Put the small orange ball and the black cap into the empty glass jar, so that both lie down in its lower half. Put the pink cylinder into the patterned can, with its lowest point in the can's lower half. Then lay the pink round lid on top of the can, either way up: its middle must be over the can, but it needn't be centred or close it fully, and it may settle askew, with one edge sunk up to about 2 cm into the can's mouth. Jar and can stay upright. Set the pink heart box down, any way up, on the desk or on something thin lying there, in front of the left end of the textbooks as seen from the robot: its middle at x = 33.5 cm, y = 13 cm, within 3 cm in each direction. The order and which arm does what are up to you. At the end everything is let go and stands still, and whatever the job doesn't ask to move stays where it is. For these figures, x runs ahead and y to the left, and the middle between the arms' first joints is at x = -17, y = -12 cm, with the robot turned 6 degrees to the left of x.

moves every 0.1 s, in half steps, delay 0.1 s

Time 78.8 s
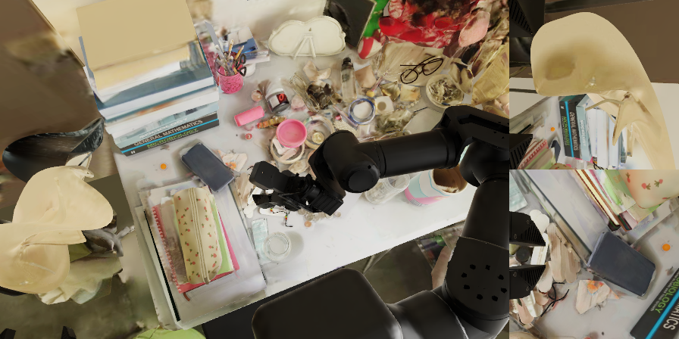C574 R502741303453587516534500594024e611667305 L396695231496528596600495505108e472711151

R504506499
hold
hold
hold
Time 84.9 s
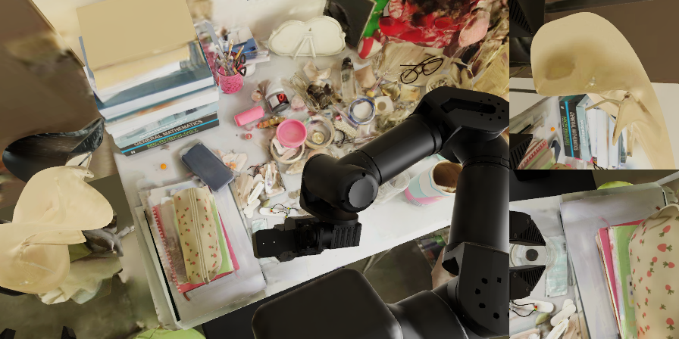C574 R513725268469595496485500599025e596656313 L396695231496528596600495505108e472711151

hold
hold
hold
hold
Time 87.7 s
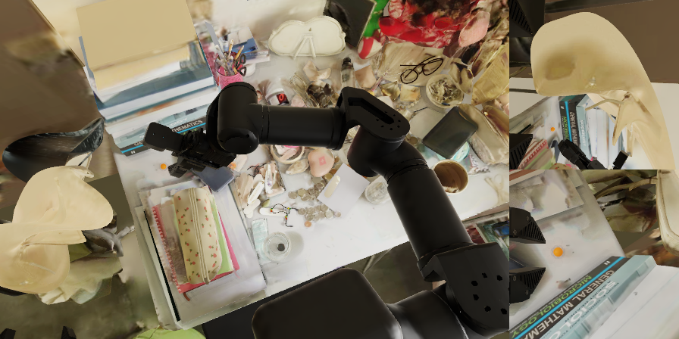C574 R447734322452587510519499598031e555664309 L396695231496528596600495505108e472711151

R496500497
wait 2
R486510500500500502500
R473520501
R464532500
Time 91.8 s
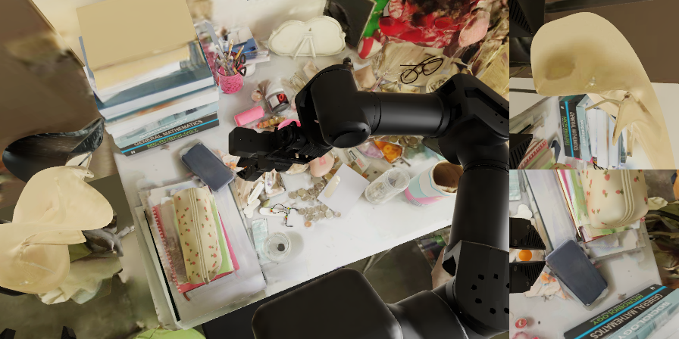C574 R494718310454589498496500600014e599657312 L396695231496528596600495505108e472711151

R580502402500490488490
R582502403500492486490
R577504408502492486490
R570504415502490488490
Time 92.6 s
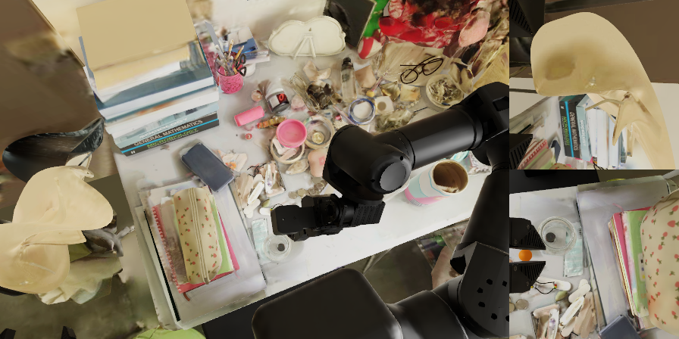C574 R521719277469595496485500599014e609650309 L396695231496528596600495505108e472711151

hold
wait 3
R489502492
R477504482
R469510468
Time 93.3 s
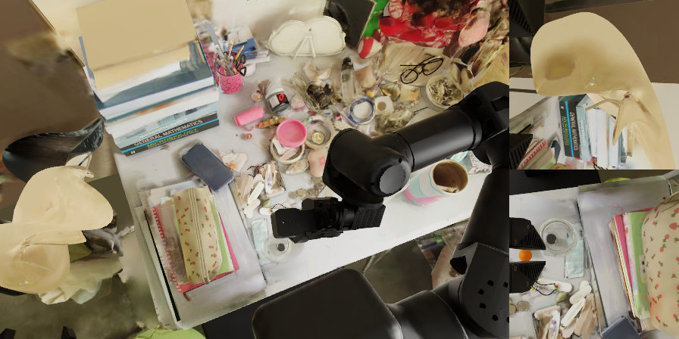C574 R520719276469595497486499599014e607650310 L396695231496528596600495505108e472711151

R466514464
R471518467
R477522472
R485522481
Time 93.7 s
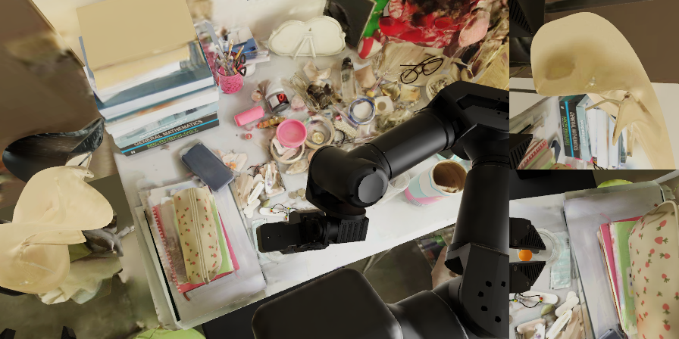C574 R514722270469595497486499599014e599652313 L396695231496528596600495505108e472711151

R494522489
R499516496
R501510496
R499504496498500500514
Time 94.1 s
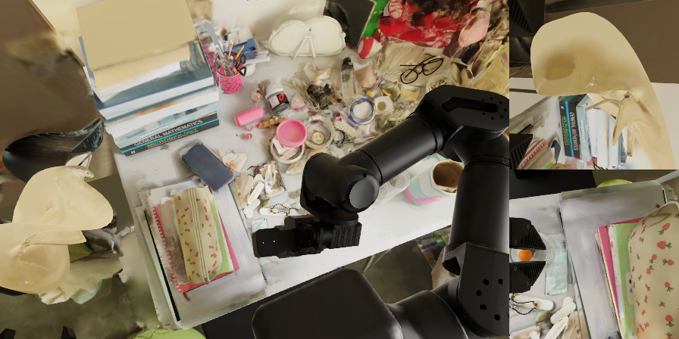C574 R512725268469595496486499599014e596655313 L396695231496528596600495505108e472711151

R499502496498500498508
R500502498498500498506
hold
hold
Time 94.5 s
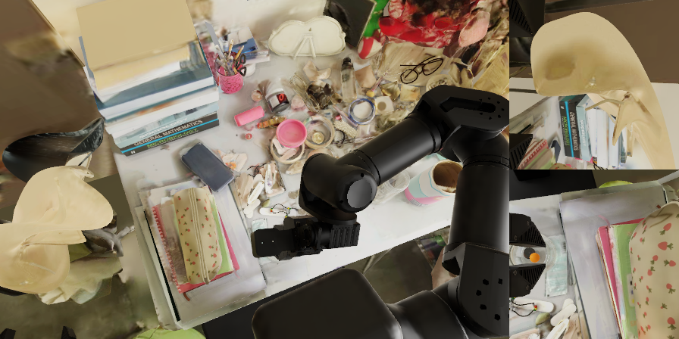C574 R512726268470595496486500599021e595655313 L396695231496528596600495505108e472711151

hold
hold
hold
hold
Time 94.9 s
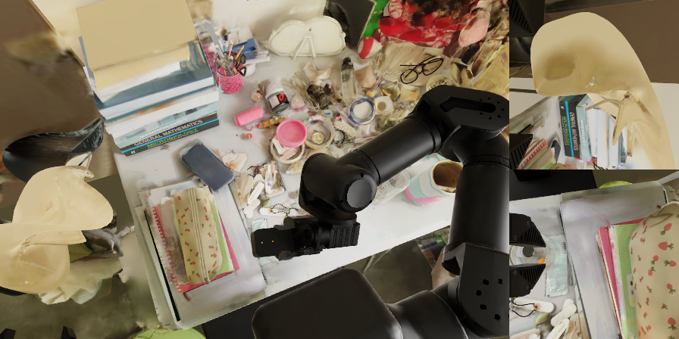C574 R512726268470595496486500599021e596655313 L396695231496528596600495505108e472711151

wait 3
R501482504500504502500
R505466509500508502500
R515462533505522505540
R526466551507534507540
R541482570507550509540
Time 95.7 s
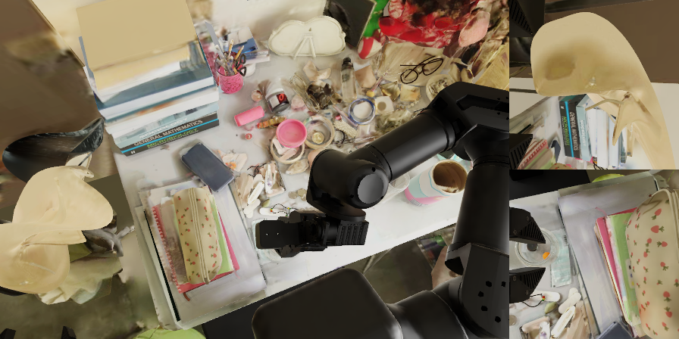C574 R515720272468595500497499600040e602652311 L396695231496528596600495505108e472711151

R548494584508562512538
R558506585506566511527
R560512586506566511516
R560522586507566509506
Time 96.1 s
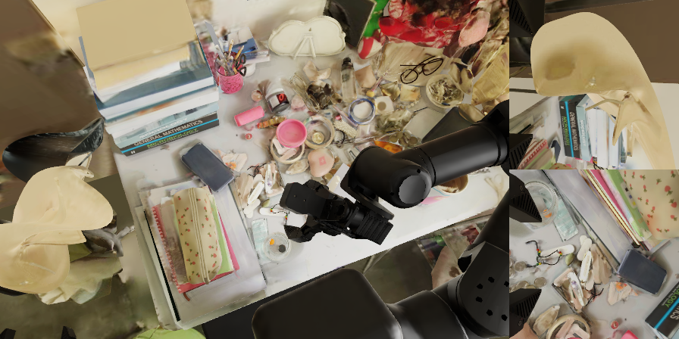C574 R524719291464591522541494591085e623651301 L396695231496528596600495505108e472711151

R561532582507566509500
R561544580506566511500
R563554578504566511500
R562558574503564509500
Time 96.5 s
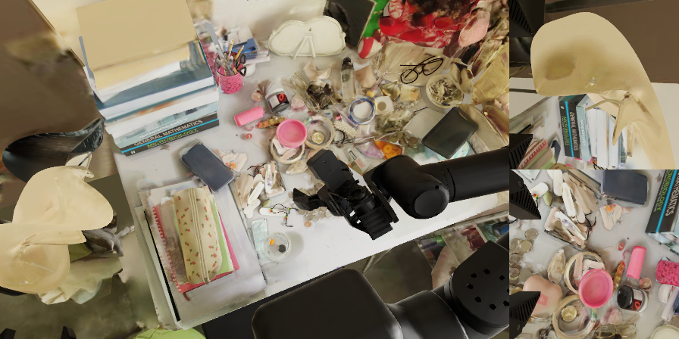C574 R535724310471585544580495560088e634652291 L396695231496528596600495505108e472711151

R559556571503560509500
R545546555501546506500
R534538540501536504500
R515520519502518502500e494522501
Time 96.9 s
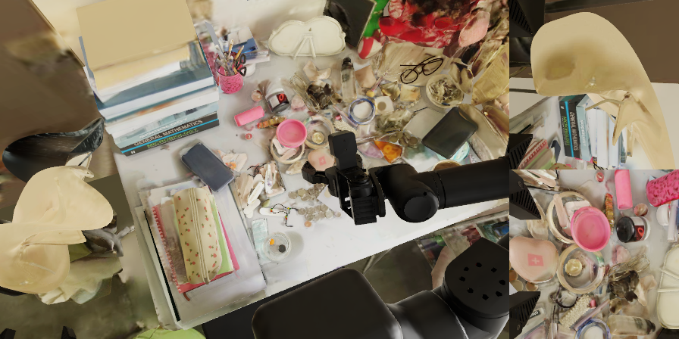C574 R545733325486582556597500525088e636656289 L396695231496528596600495505108e472711151

R504512499e499514496
R500504498
hold
hold
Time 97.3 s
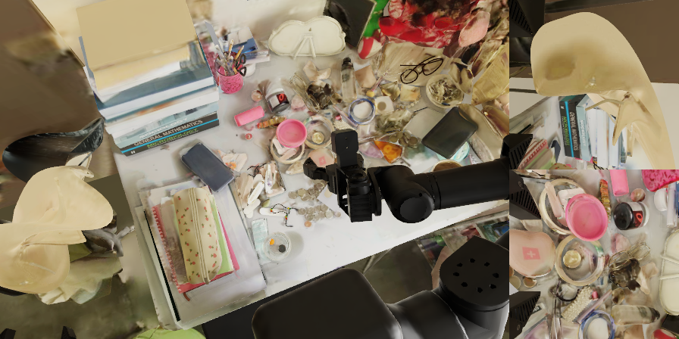C574 R547735327488582556598500520088e635659289 L396695231496528596600495505108e472711151

hold
R495514505
R493528515
R493540517498502500500
R495546517
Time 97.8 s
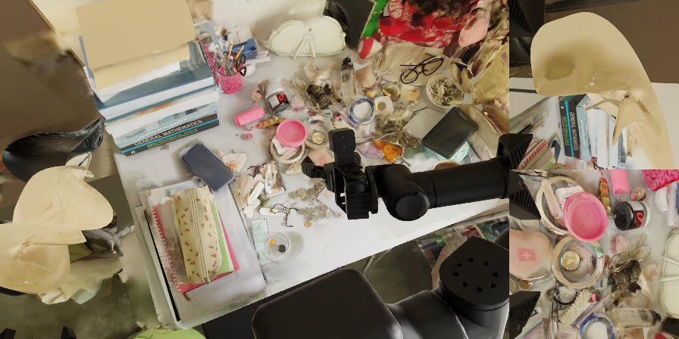C574 R546738329488582557598500520088e634660290 L396695231496528596600495505108e472711151

R494542511
R499534506
R500522502
R500514498
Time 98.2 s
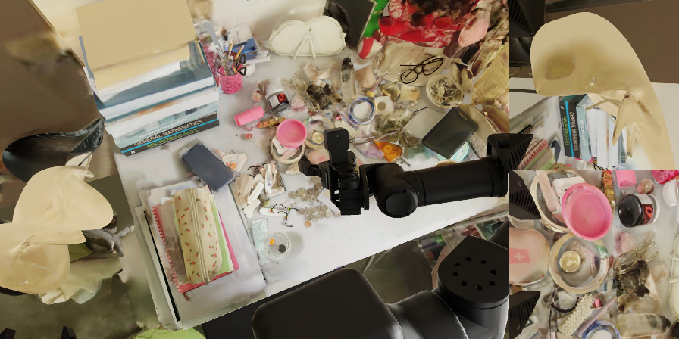C574 R545745331489582556598500520088e631663291 L396695231496528596600495505108e472711151

R498506498500500500472
R498504498500500500472
R500502498500502500478
R500502498498502500488
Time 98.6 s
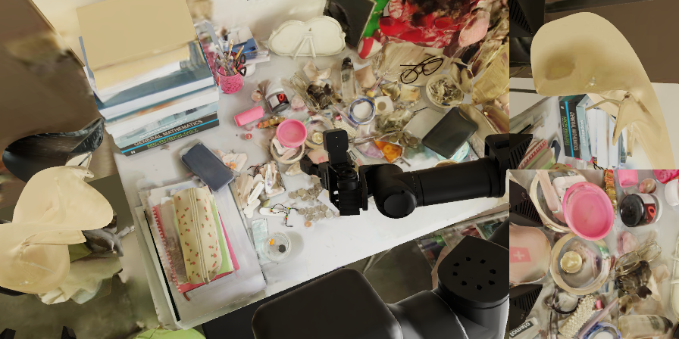C574 R545746332489582557598500519073e631664291 L396695231496528596600495505108e472711151

R500502498498500500488
R500502498500500500488
R498484498
R499466496
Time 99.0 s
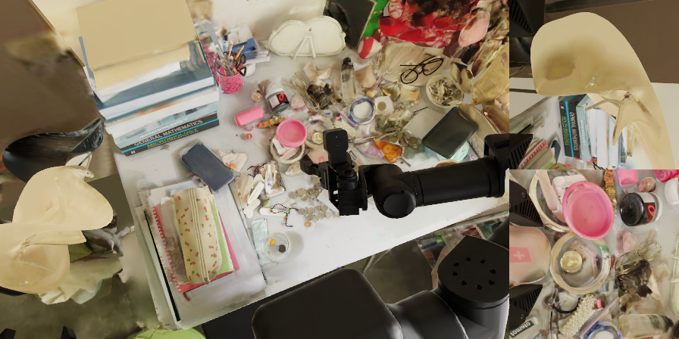C574 R545746331489582556598500519073e631664291 L396695231496528596600495505108e472711151

R496452499
R495450503
R495454503
R495456503
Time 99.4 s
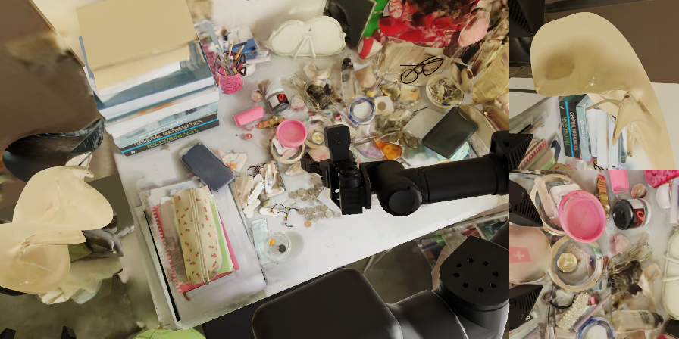C574 R544738331489582556598500519073e632661291 L396695231496528596600495505108e472711151

R498474502
R498488502
hold
hold
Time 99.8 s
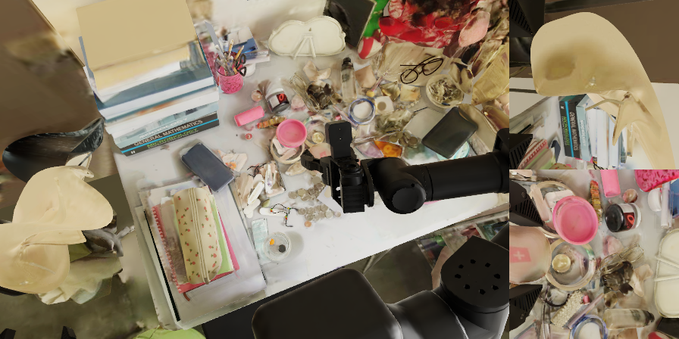C574 R544734331489582556598500519073e632660292 L396695231496528596600495505108e472711151

R470492499500484500490
R439488500500470500490
R406478506500456502490
R387474507500448502490
R376468511504444503490
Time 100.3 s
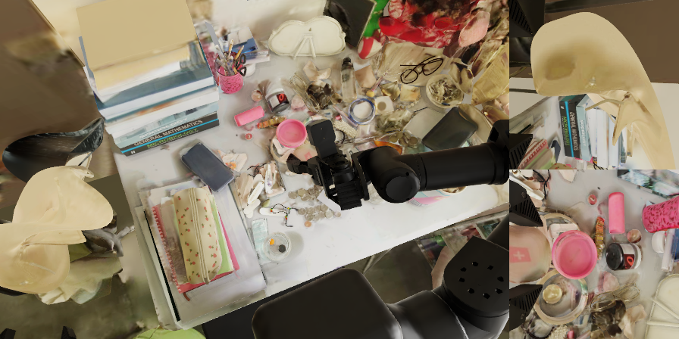C574 R530732330475583550590500544073e627660296 L396695231496528596600495505108e472711151

R369468508504440501490
R367468507502440500490
R366466509502440502490e411504547
R368466509502440502490e403504542
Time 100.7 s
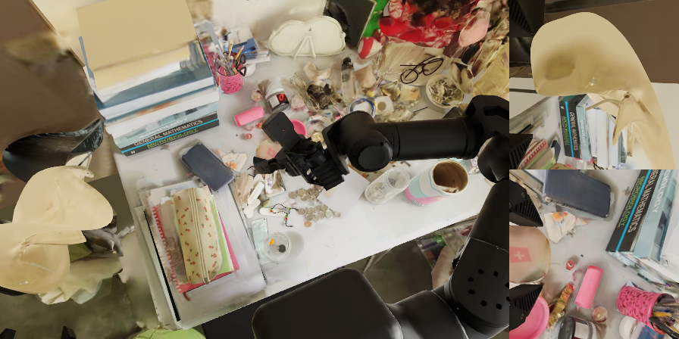C574 R503728329456583534562500579073e613659305 L396695231496528596600495505108e472711151

R367470507502442502490
R368478501502452502490
R371488494502458500490
R374506480502468500490
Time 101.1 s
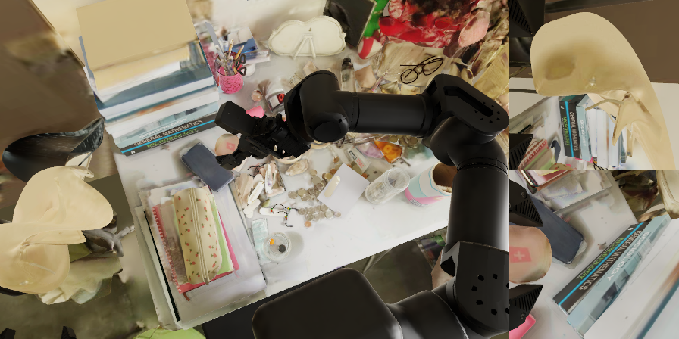C574 R476723329444582514526501597073e592659312 L396695231496528596600495505108e472711151

R374514476502478502490e384518500
R374524466500480502490e384526488
R373528462497484504490
R380532465500486502490
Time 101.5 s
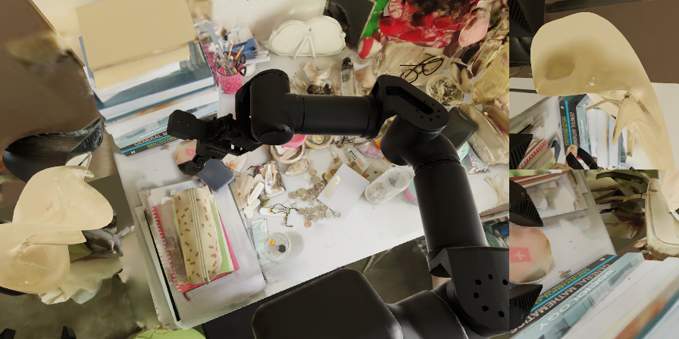C574 R450726324441581505509500600073e568661312 L396695231496528596600495505108e472711151

R390536469500486500490
R407542476500490500490
R422548484502494502490e422520458
R449554489
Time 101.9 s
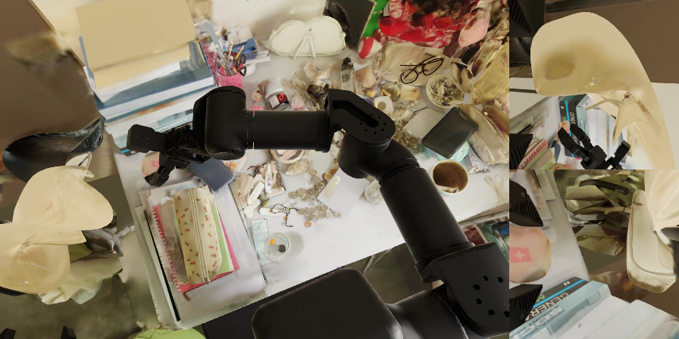C574 R429733319440580500500500600073e548662306 L396695231496528596600495505108e472711151

R466558488
R481548495
R489538496
R494522497
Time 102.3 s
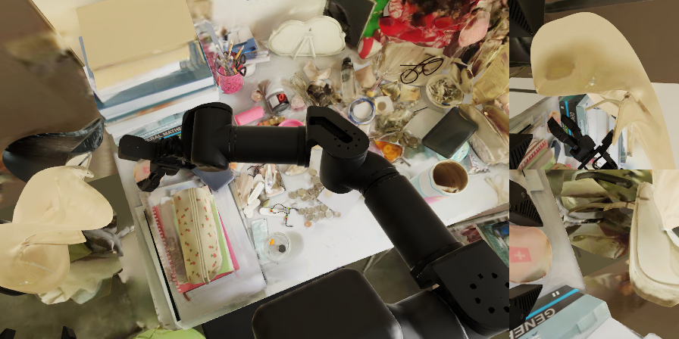C574 R422743318440580500499500600073e540666300 L396695231496528596600495505108e472711151

R498514498
R498506498500500500514
R498504498500500498509
R498502498500498500506
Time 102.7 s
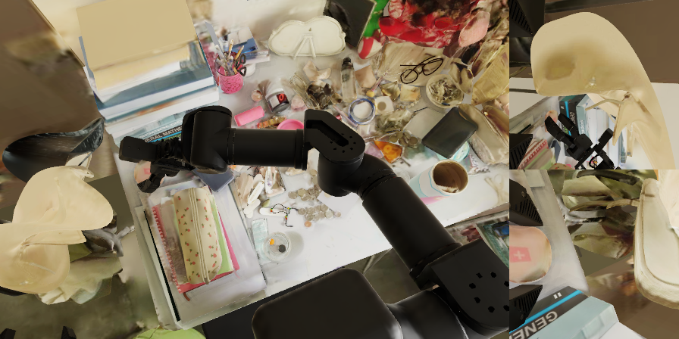C574 R422746318440580500500500600077e539667299 L396695231496528596600495505108e472711151

hold
hold
hold
hold
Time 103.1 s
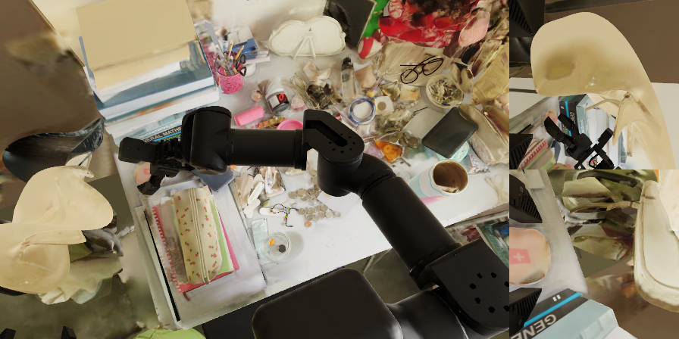C574 R422746317440580499499500600081e540667300 L396695231496528596600495505108e472711151

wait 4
R509482497
R517462495
R536446500501498496464
R552442505499496492464
R576444519502494488472
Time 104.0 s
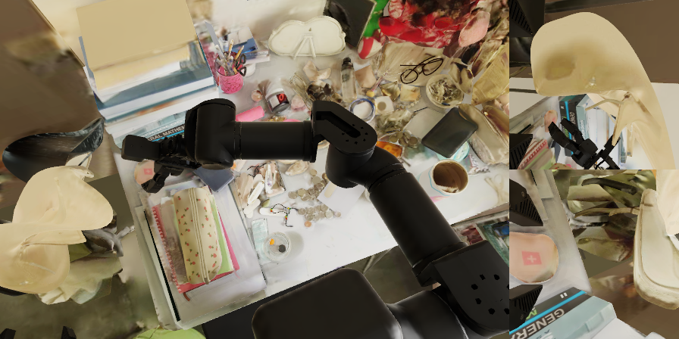C574 R428739317442582499498500600064e545663304 L396695231496528596600495505108e472711151

R593450526502492486489
R610458535501490482500
R617464541502490478500
R618470545506490475500e551458521
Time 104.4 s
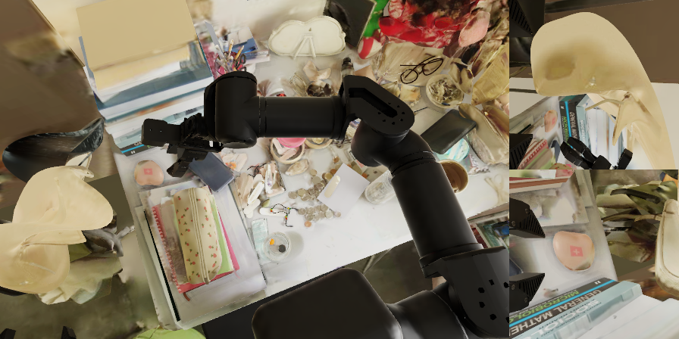C574 R448730322453588495491501600045e556654311 L396695231496528596600495505108e472711151

R618474547509488471500e544458516
R616480543510488467500
R619484549515490462500
R607496561521486463500
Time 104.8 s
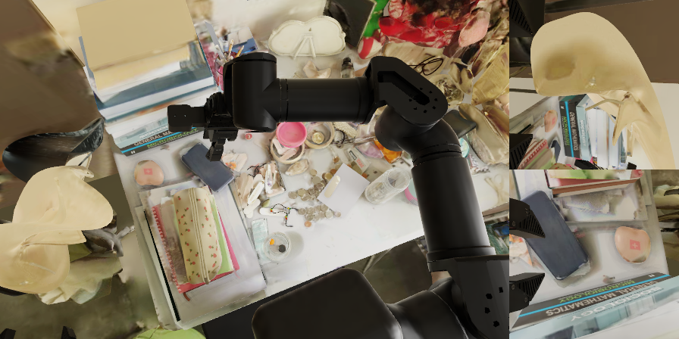C574 R473726331475597497483498599045e564645314 L396695231496528596600495505108e472711151

R591506571526484468500
R567518579528482479500
R544524583526478488500
R524526573521480496500
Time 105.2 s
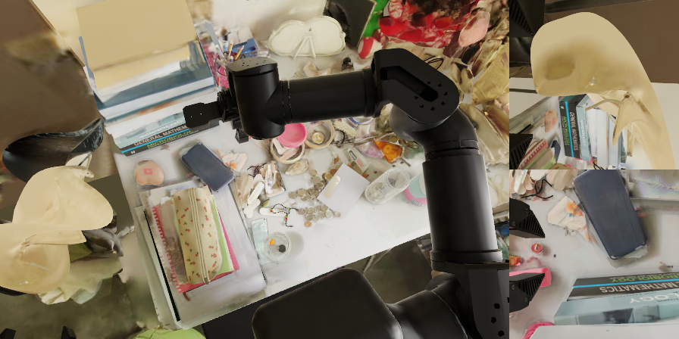C574 R489728346492599514469485594045e566636314 L396695231496528596600495505108e472711151

R510526561516484501500
R505514531508490501500
R507508509
hold
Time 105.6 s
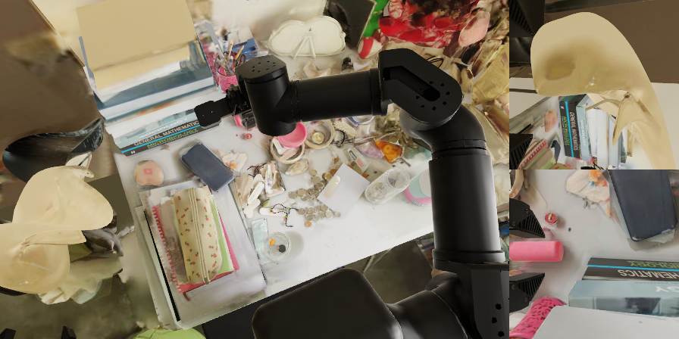C574 R491732357491597522460476589045e569636315 L396695231496528596600495505108e472711151

hold
hold
R496518499
R494536501
R494554499
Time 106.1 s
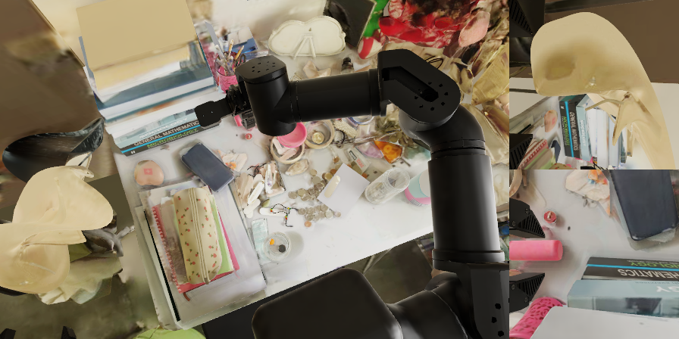C574 R491733357490597523460476588045e568638315 L396695231496528596600495505108e472711151

R494560501
R496554501498500502500
R498544502
R500526502
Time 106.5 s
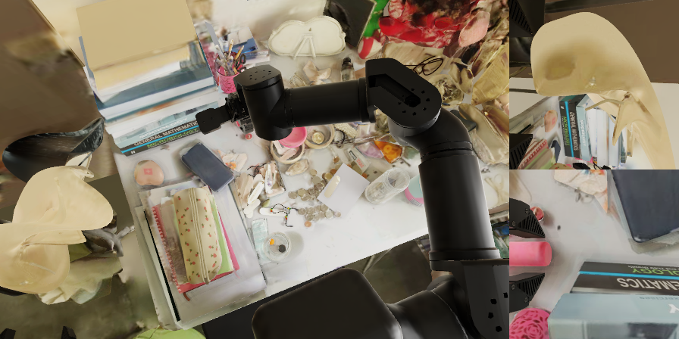C574 R489744358490597522460476589045e566644314 L396695231496528596600495505108e472711151

R498516500
R496506499502500500474
R498502498500500500474
R499502496500500500480
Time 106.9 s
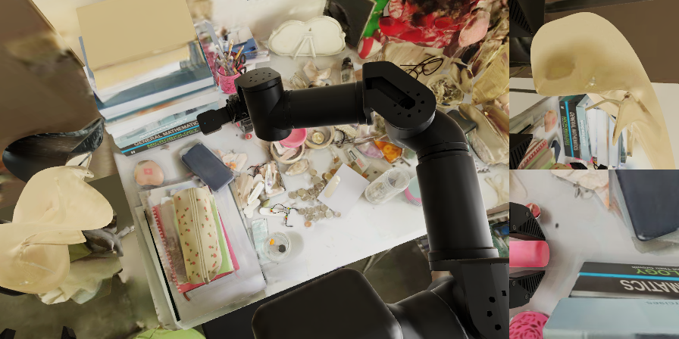C574 R490746358490597522461475589036e565646314 L396695231496528596600495505108e472711151

R498502498500500500487
R499502496500500500487
R499502496498500500487
R503484492
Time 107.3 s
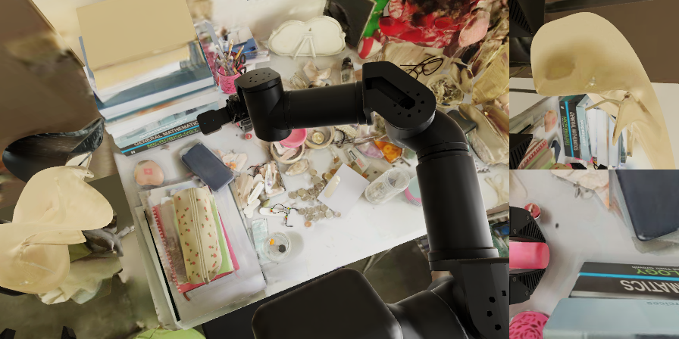C574 R490746358490597522461475589032e565645314 L396695231496528596600495505108e472711151

R508464489
R510448492
R509444493e528478505
R507450493e526484503
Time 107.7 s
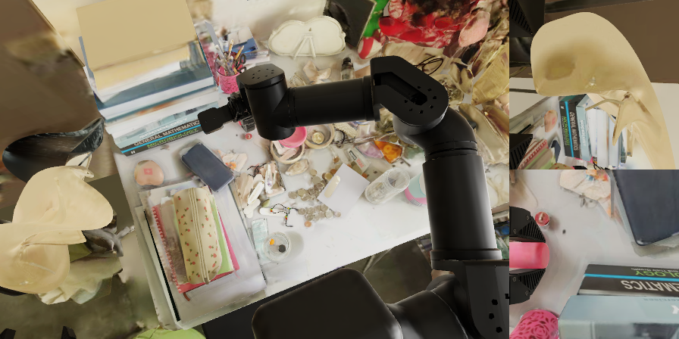C574 R492740356491597522460476589032e568642315 L396695231496528596600495505108e472711151

R507458493
R503474494
R500488498
hold
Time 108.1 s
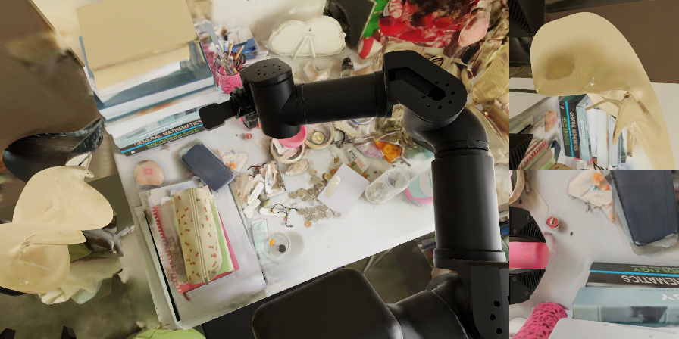C574 R493733355490597522461476589032e572639315 L396695231496528596600495505108e472711151

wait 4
R523484494497506506490
R549466486494512511490
R576446483493518517490
R588434475490520521490
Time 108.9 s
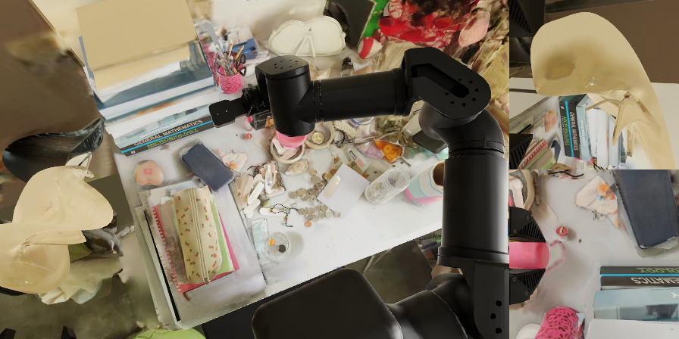C574 R500729353486597519467477592032e582638315 L396695231496528596600495505108e472711151

R598426474488524522490
R602422473488526524490
R604422474490526525490
R606422476490526523490e632512432
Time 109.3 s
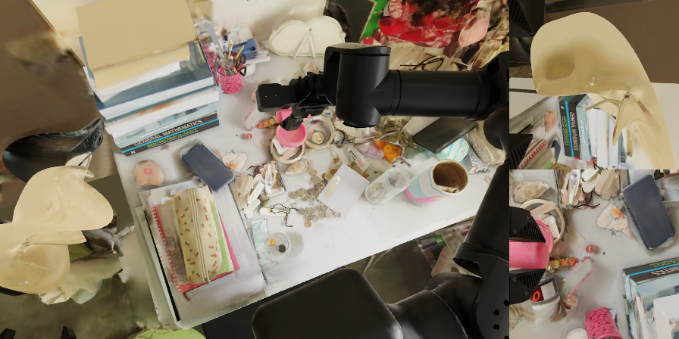C574 R520714346474596513487483598032e609636308 L396695231496528596600495505108e472711151

R604422474488526522490e622514420
R602426471488526524490
R608428476490526525490
R610428477492526523490
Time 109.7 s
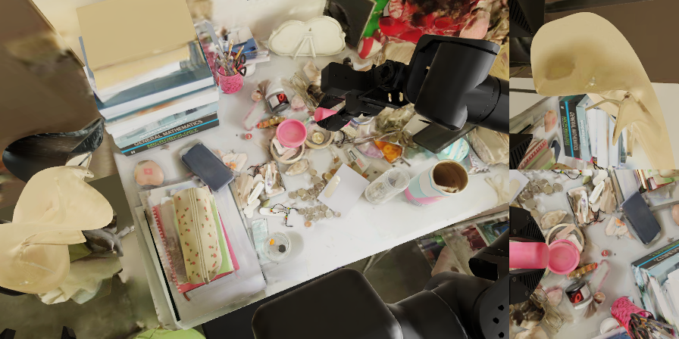C574 R542699340461591510508492599032e634639291 L396695231496528596600495505108e472711151

R612440477494522523490
R615452480496518522490
R625472483500514520490
R629484484505512519490
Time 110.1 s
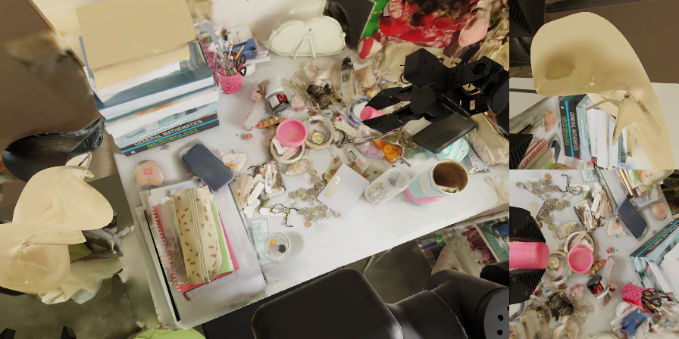C574 R565688335448584512522499598032e650644266 L396695231496528596600495505108e472711151

R635496481503512517490e525508344
R633498481503510519490e510498360
R641502482503510517490
R639502482503510517490
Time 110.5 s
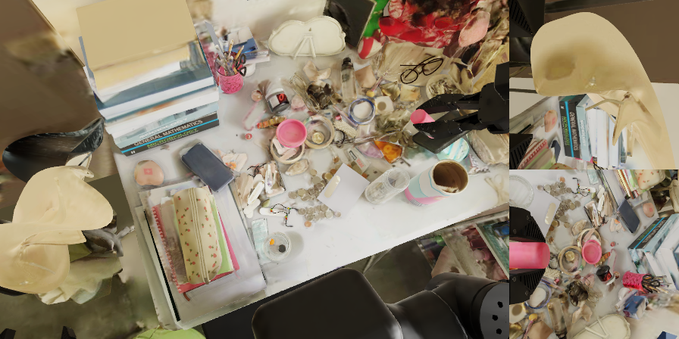C574 R591685331437576518527499596032e655647238 L396695231496528596600495505108e472711151

R631500484503510517490
R622498487505510517490
R597500489503508515490
R577500491502508511490
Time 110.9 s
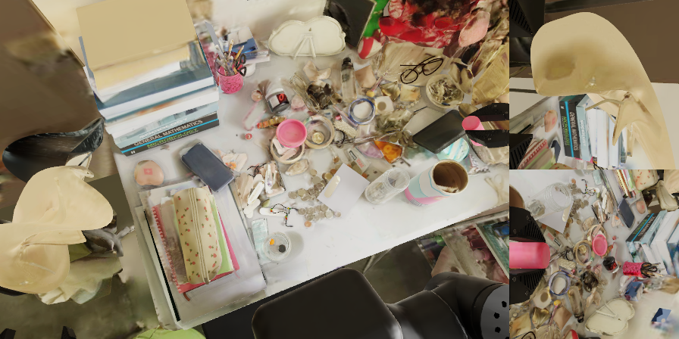C574 R616684327430567524532499595032e653651225 L396695231496528596600495505108e472711151

R539500497501504506490e499494494
R514502500e500490498
R502504500
hold
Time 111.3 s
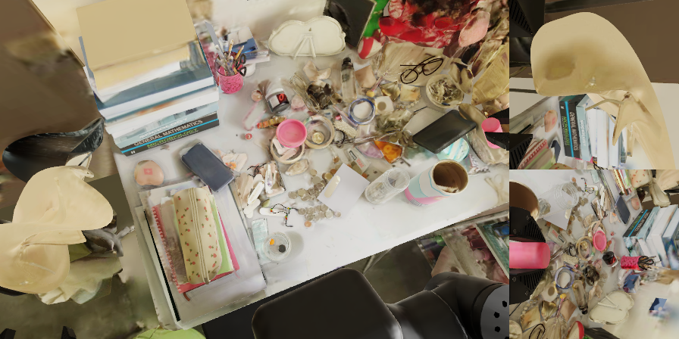C574 R624684327428564527534500594032e652652222 L396695231496528596600495505108e472711151

hold
R483504483501504504490
R465504466505508509490
R451504445505514515490
R440504437507516519490
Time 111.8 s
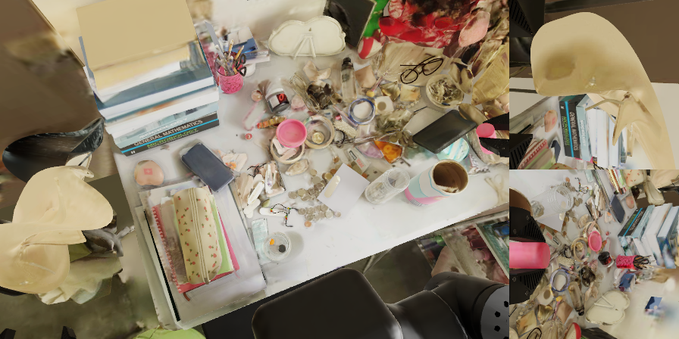C574 R619684322426560531538499592032e650654215 L396695231496528596600495505108e472711151

R444516437507514517490
R448528446507514516490
R463546465504510511490
R477560478503504509490
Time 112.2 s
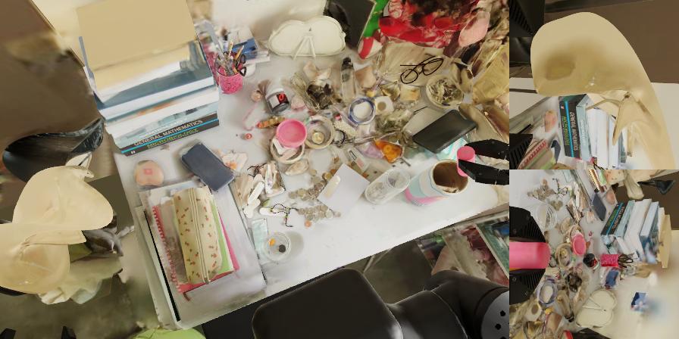C574 R609688311424550542548499588032e640661198 L396695231496528596600495505108e472711151

R488564490
R496566497e494510497
R498554500e502498500
R499548496
